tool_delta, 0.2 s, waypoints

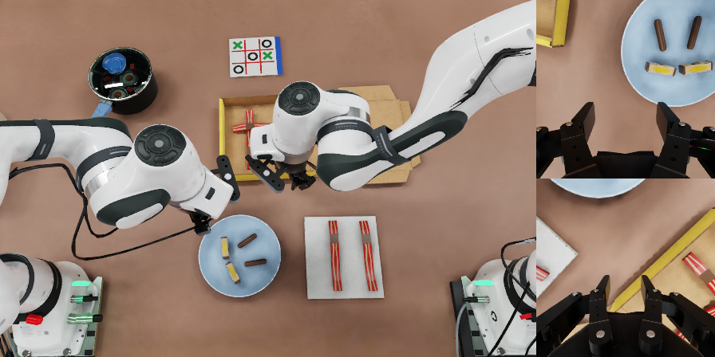R 36 957 371, -3 100 -3, -72 0 69, 44. L -160 881 264, 0 100 1, 30 1 -95, 65. Camera 1032, -1 93 36, 100 1 0

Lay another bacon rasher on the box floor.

R509403499501495460499 L512531547499499509499
